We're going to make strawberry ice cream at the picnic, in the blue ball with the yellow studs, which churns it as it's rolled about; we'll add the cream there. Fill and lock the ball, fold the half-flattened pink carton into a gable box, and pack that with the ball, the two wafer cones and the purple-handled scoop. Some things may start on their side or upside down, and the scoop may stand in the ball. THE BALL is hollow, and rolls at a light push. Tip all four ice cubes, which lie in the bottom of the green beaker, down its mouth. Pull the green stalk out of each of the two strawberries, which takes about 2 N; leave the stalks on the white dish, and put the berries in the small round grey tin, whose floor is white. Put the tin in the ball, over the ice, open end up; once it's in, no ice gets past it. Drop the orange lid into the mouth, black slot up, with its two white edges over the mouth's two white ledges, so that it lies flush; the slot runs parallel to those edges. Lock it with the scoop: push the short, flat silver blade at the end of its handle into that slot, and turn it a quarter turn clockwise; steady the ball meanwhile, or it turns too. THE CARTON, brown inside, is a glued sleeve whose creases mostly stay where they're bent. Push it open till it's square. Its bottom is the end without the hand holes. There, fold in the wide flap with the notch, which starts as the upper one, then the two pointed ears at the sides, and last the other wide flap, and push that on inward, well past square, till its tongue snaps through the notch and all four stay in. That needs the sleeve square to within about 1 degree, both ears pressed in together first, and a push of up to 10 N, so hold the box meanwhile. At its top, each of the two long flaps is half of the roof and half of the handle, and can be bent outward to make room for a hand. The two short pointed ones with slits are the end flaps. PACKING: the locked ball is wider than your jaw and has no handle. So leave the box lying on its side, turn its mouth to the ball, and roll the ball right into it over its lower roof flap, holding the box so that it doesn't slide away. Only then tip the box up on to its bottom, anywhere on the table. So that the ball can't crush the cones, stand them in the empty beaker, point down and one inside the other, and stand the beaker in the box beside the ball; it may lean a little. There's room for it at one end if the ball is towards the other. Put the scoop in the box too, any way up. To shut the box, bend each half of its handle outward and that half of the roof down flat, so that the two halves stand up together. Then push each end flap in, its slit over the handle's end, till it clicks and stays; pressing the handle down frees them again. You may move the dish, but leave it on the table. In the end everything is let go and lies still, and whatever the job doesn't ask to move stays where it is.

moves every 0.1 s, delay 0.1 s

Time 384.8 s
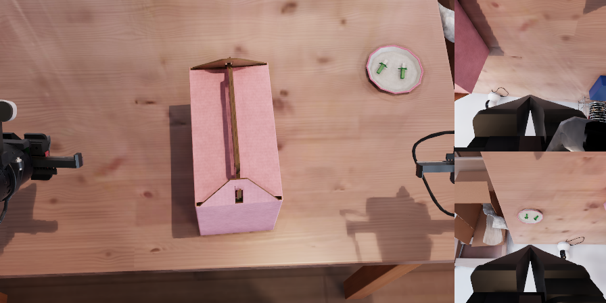C567 R579670321502571570400503500000 L438670321515573567401513509000

R497496503 L486498493502494506500
R497497503 L485498493503494506500
R497497503 L487498494502494505500
R497496503 L489498495502495504500
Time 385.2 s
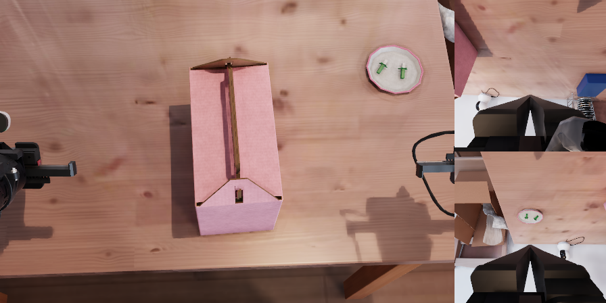C567 R579670321502571570400503500000 L435670318508573568400507504000

R497496503 L489498495502495504500
R497497502 L489498495502496504500
R497497503 L489498495502496504500
R497497503 L491498496502496503500
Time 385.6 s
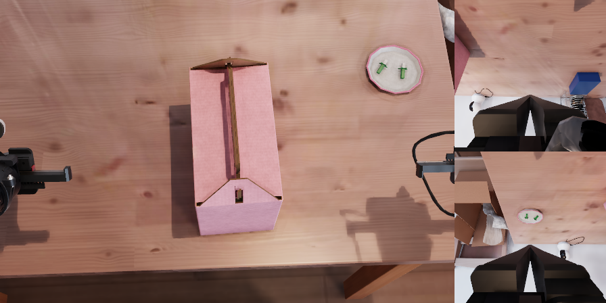C567 R579670321502571570400503500000 L432670317503572569400503501000

R497496503 L494498498502497502500
R497497503 L496498499501497501500
R497497503 L496498500
R497497503 L496498500
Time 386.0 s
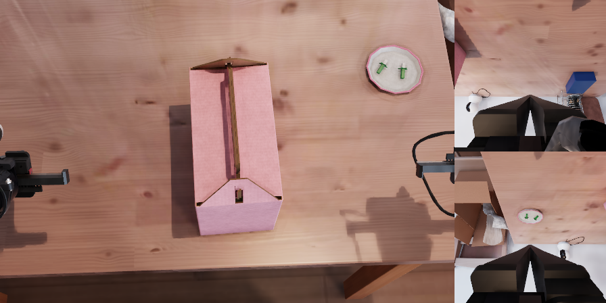C567 R579670321502571570400503500000 L431670316500572570400501500000

R497496503 L497497500
R497497503 L497497500
R497497503 L497497500
R497496503 L497497500
R497496503 L497497500
R497497503 L498498500
R497497503 L499498500
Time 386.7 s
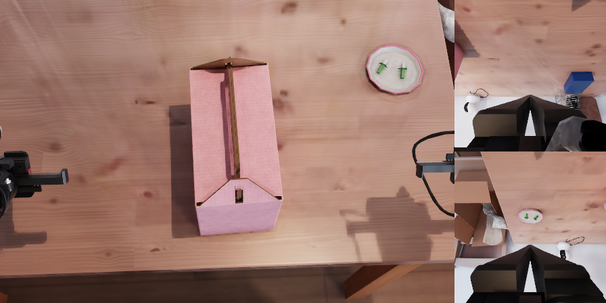C567 R579670321502571570400503500000 L430670316499572570400501498000

R497496503
R497496503
R497497503
R497497503
R497497503
R497497503
R497496503
R498497502
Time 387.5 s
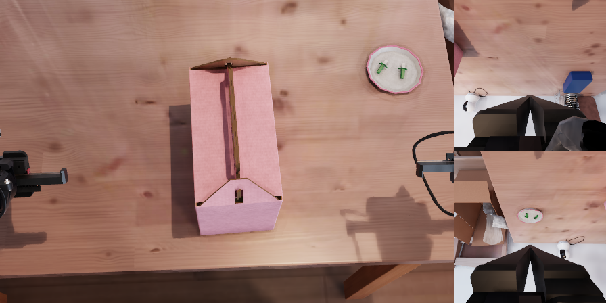C567 R579670321502571571400502500000 L430670316499571570400500498000

R498498501
R499498501
R499498501
R499498501
R498498501
R498498501
R499498501501499501540 L500500500500500500540
R499498501501499501540 L500500500500500500540
R499498501501500500540 L500500500500500500540
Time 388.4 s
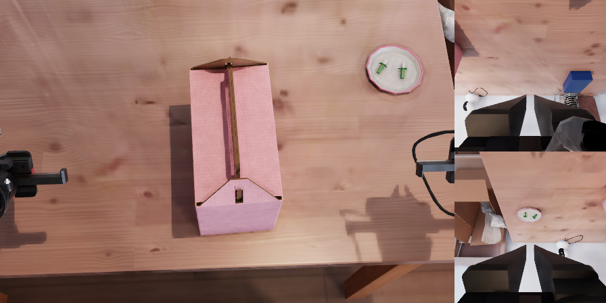C567 R579670321500571571400502499020 L430670316499571570400500498019

R499499501500500500540 L500500500500500500540
R500499501500500500540 L500500500500500500540
R500499500500500500530 L500500500500500500531
R500499500500500500514 L500500500500500500515
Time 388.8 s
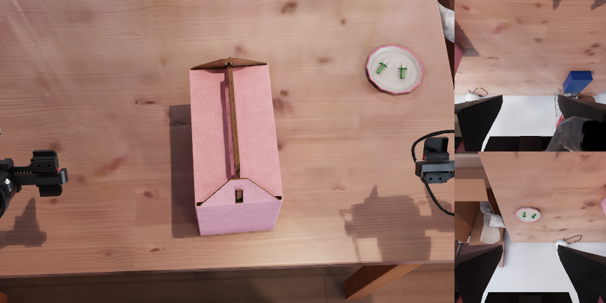C567 R579670321500571571400502498073 L430670316499571570400500498072

L500500500500500500505
hold
hold
hold
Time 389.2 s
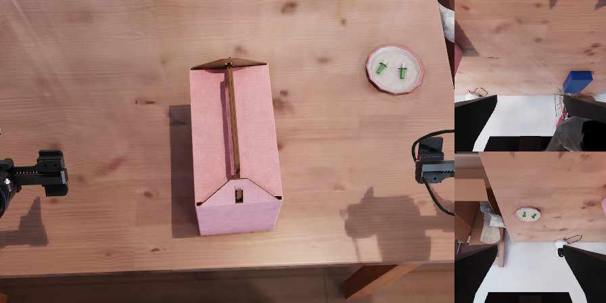C567 R579669321500570571400502498087 L430670316499571570400500498087

hold
hold
hold
hold
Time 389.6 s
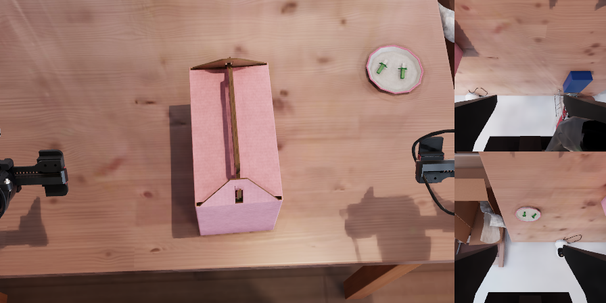C567 R579669321500570571400502498087 L430670316499571570400500498087

hold
hold
hold
hold
